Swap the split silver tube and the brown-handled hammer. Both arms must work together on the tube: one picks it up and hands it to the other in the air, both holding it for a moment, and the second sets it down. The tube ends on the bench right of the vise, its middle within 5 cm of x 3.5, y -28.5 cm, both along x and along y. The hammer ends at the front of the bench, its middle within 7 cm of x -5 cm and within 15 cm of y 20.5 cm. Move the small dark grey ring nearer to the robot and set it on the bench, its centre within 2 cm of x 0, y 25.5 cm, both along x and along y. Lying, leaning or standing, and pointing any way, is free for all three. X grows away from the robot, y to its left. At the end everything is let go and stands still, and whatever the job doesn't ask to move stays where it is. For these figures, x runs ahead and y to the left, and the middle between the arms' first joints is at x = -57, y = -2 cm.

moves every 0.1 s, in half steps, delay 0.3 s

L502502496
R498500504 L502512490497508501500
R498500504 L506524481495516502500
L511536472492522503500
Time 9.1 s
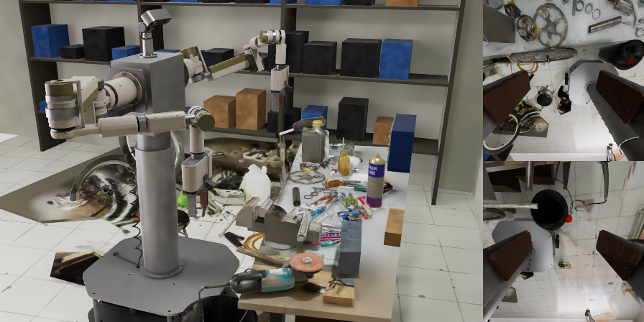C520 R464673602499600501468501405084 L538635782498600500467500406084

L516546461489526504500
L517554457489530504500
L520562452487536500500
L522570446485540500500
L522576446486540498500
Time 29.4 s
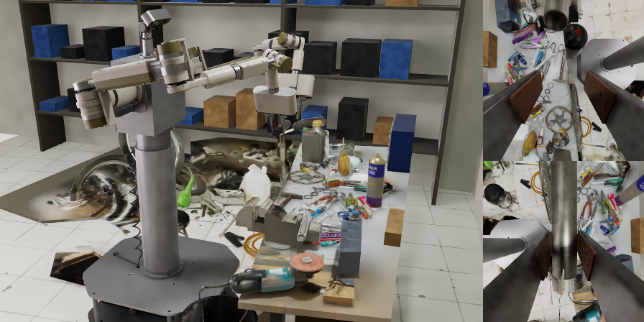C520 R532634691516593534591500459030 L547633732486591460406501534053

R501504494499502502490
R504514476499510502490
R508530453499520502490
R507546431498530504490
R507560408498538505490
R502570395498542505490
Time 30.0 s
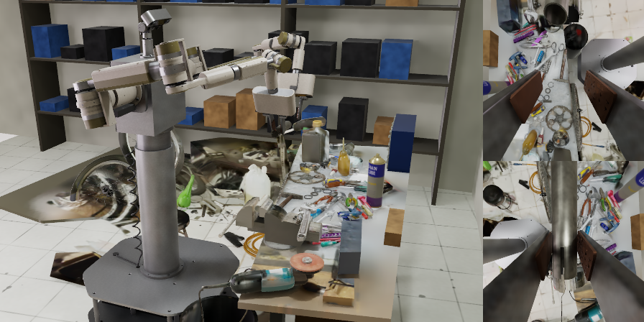C520 R533636687517593533588500452030 L547633732486591460406501534053

R498580383497548503490
R489586374497552503490
R479588372497554503490
R472586373499554502490
R463586373498554499490
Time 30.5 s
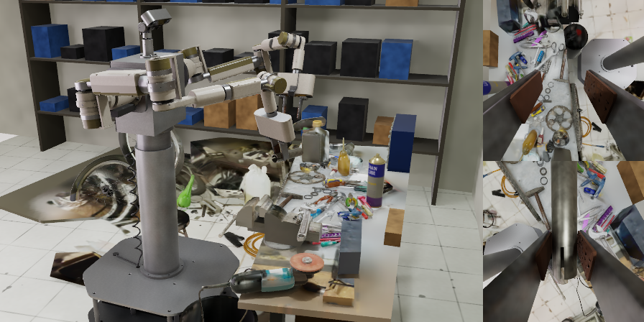C520 R533655658526594521560501420030 L547633732486591460406501534053

R456582379498552499490
R450576387499548497490
R451564401500544496490
R450556411500540496490
R452546427500534496490
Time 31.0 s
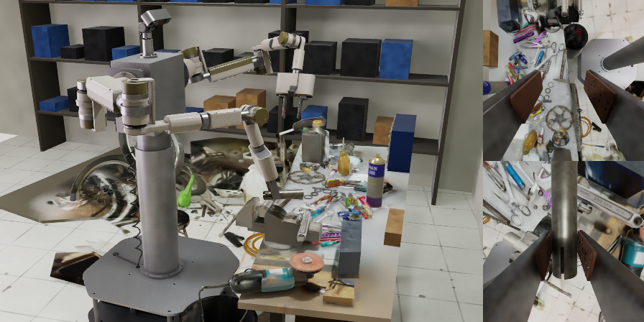C520 R524677626533594504513500401030 L547633732486591460406501534053

R458536443500526496490
R468526459501518498490
R482516476500510500490
R493506490
hold
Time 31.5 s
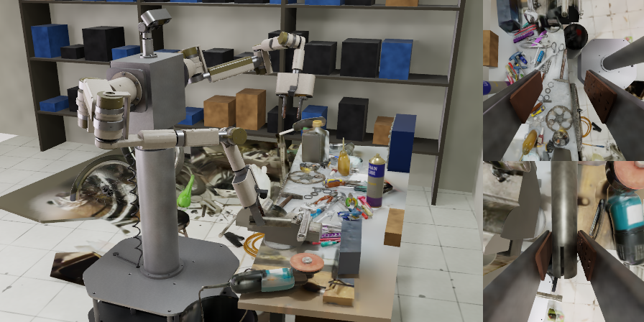C520 R513687609537593495486500401030 L547633732486591460406501534053

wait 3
L512514499503500499500
L541556497509500495500
L571608493515502491500
L588656496523506488500
L587690502528508486500
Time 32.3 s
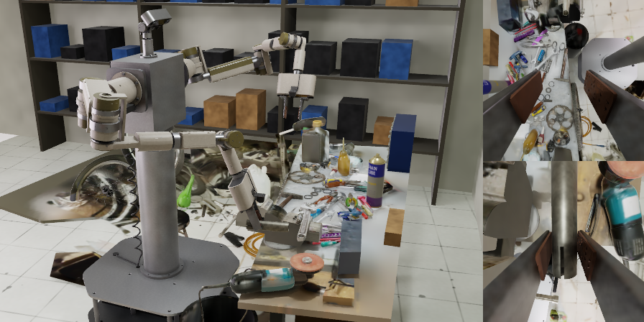C520 R512689607537593493483500402030 L551637732488592462406502534053

L572710511532510488500
L548706520531512490500
L527684523530514492500
L509644524524512496500
L496588514513508500500
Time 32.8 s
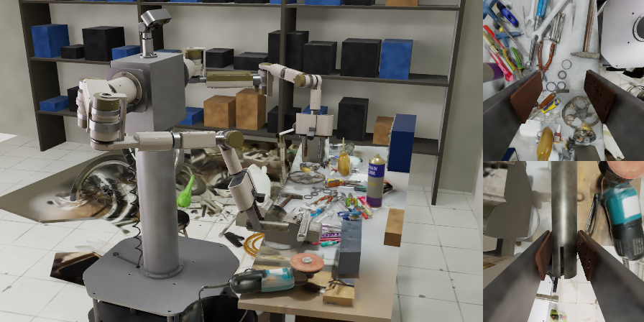C520 R512689607537593493483500402030 L572680735498599485409504541052

L496534505504504500500
L498506499
hold
hold
hold
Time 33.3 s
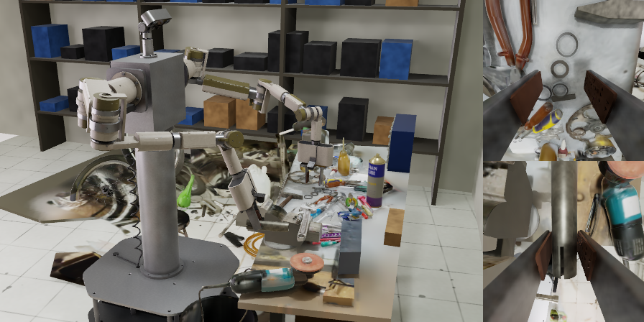C520 R512689607537593493483500402030 L575707739500600500412500548052

R504508502 L500504500500500500494
R508516501 L500506500500500500494
R509520504 L503508499
R511524505 L501512498
R514526504501500498490 L501512498
R512526503 L501514498
R510526502 L501514498
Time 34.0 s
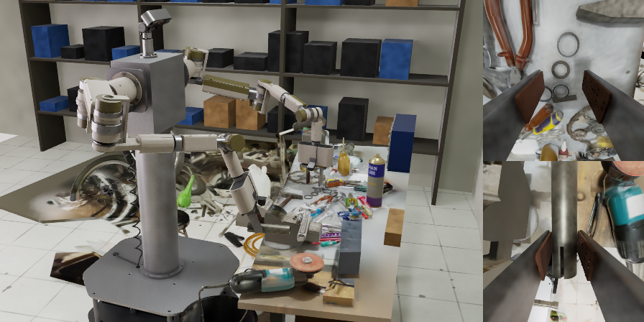C520 R513692607537593493482500402030 L575708739500600500412501548047

R511524505 L501512498
R511524505 L501512498
R512524503499500497490 L501512498
R512526503 L501514498502498501500
R512526503 L501514498
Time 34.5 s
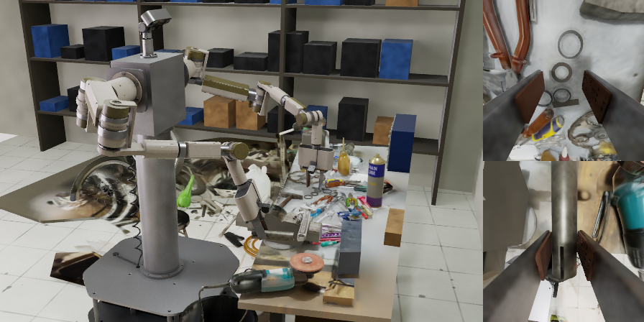C520 R517699607538592493482500402030 L575711738500600500412501548047

R510526502 L501512498
R510526502 L500512500
R510526502 L500514500
R511526501 L500514500
R511526501 L500512500
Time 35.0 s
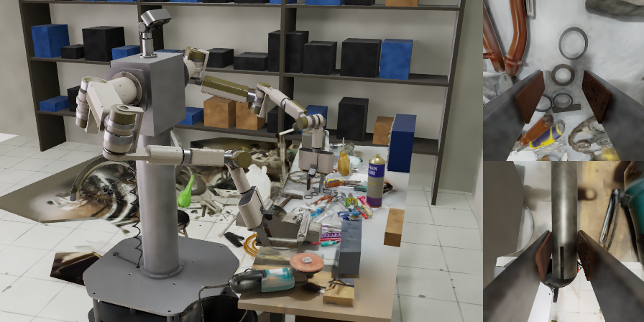C520 R520705608539592493482500402030 L576714738500600500412500547047

R509526500 L499510497
R509526500 L498508499
R510526498 L500508500
R507522499 L500506500
R504520500 L500504500
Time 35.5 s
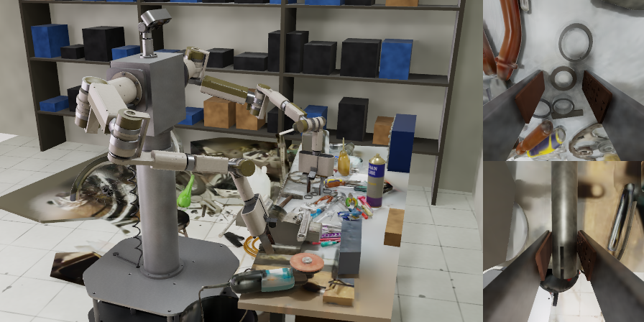C520 R523713607539592493482500402030 L576718738500600500412500547047

R504514500 L500504500
R502508501
R500502500500500500516 L498500499500500500475
R500500500500500500516 L500500500500500500475
R500500500500500500510 L500500500500500500490
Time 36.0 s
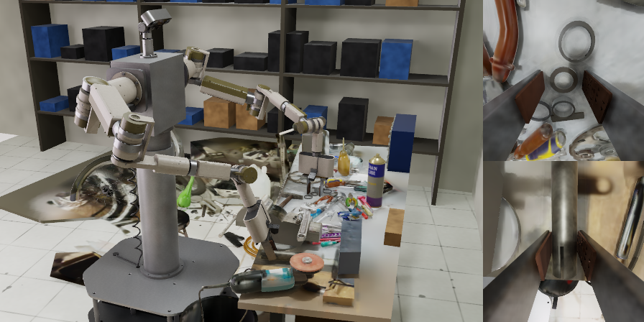C520 R524717607539592493482500402030 L576719738500600500412500547047

L500500500500500500490
L500500500500500500490
hold
R497486501 L497492501
R493472501 L497486503
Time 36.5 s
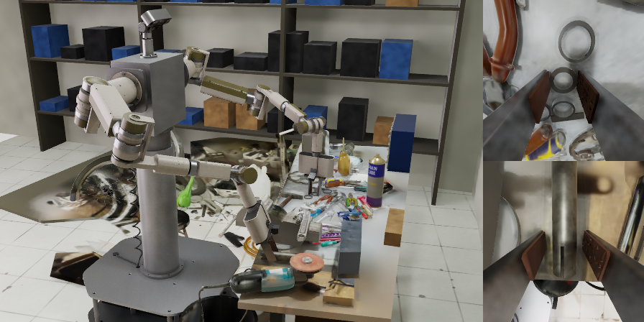C520 R524717607539592493482500402046 L576719738500600500412500547033

R480442500 L487468505
R469418497 L479454512
R464414492 L472450518
R462422492 L469454521
R473446492 L478468514
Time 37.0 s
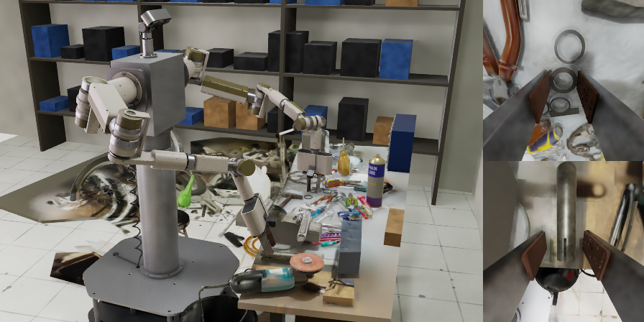C520 R521709608539592493483500402046 L573714738500600500412500548033

R485466495 L487480509
R492484499 L493490506
R500496500
hold
hold
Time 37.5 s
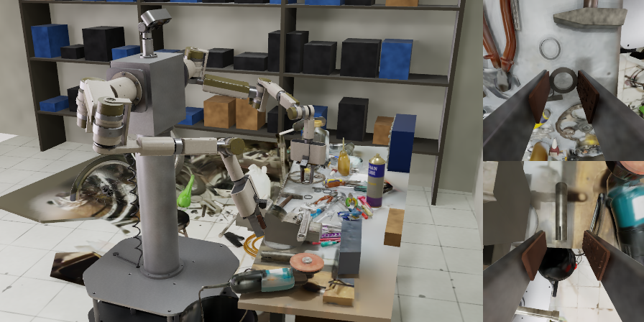C520 R514694607539592493483500402046 L567706741500600500412500548033

L499508502
L497516501
L497522503
L497526503
L495528502
L495528502
L497528503
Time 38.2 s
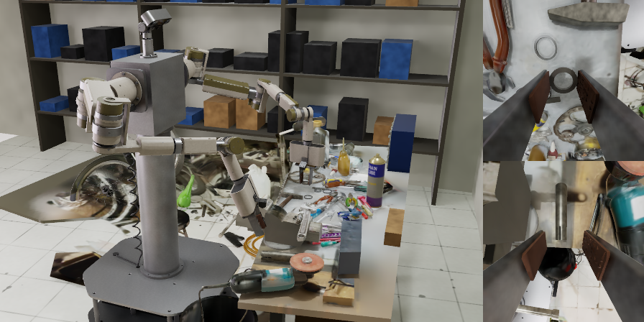C520 R514694607539592493483500402046 L566709742500600500412500548033

L497528503
L497524501
L497522501
L499516502
L500510500
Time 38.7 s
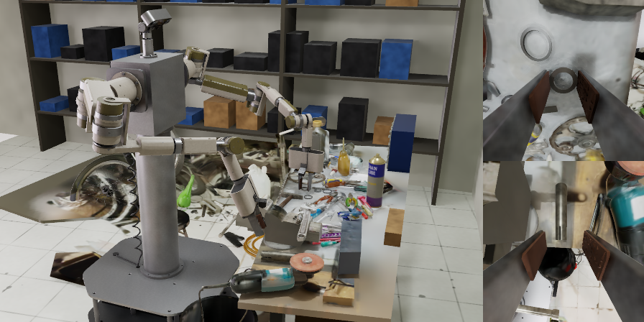C520 R514694607539592493483500402046 L566716743500600500412500547033

L500504500500502500514
L500500500500502500514
L500500500500500500505
hold
hold
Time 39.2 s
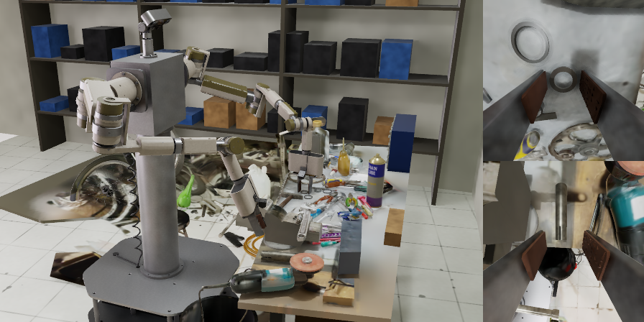C520 R514694607539592493483500402046 L566719743500600500412500548046

hold
L500486500
L500474500
L496446509
L490422517
L485410528
L479408537
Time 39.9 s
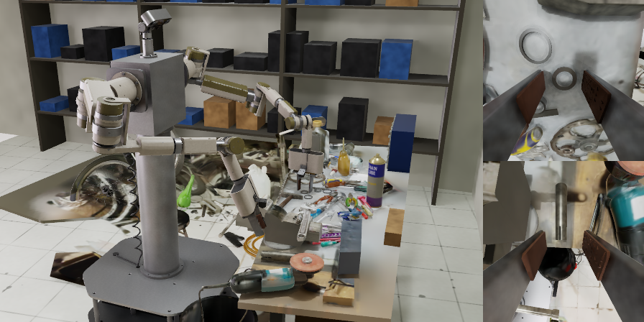C520 R514694607539592493483500402046 L565713743500600500413500548046

L482418536
L485424533
L490448522
L494468513
L498486505
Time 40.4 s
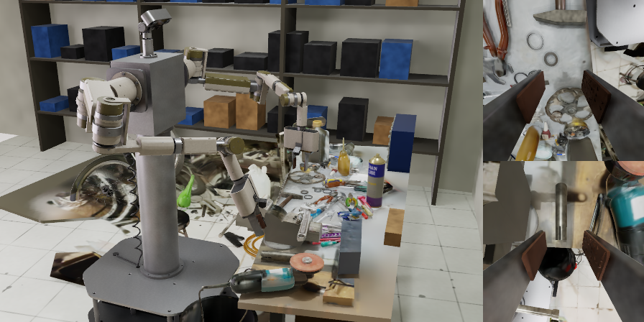C520 R514694607539592493483500402046 L560692751500600500413500548046

L501496503
hold
hold
hold
hold
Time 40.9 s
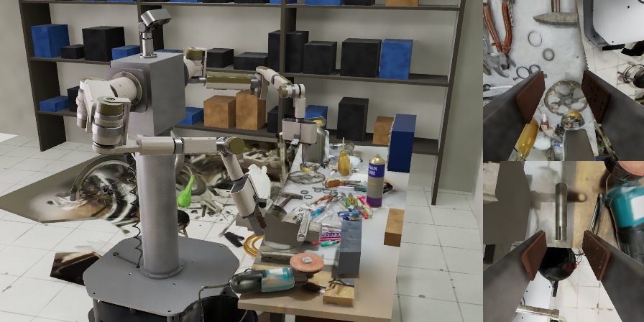C520 R514694607539592493483500402046 L559687753501600500412500548046

hold
hold
hold
hold
hold
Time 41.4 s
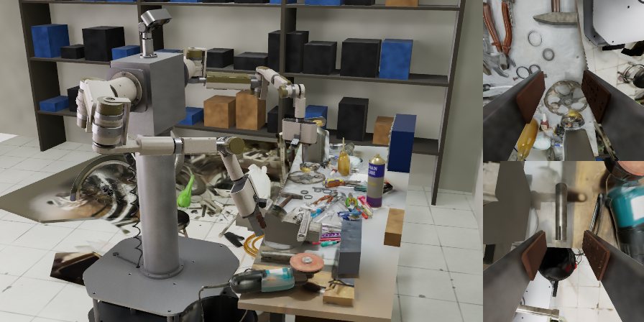C520 R514694607539592493483500402046 L559686753501600500412500548046

hold
hold
hold
hold
hold
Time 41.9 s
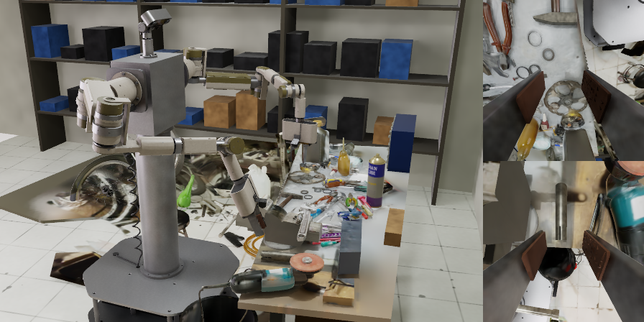C520 R514694607539592493483500402046 L559686753501600500412500548046

done
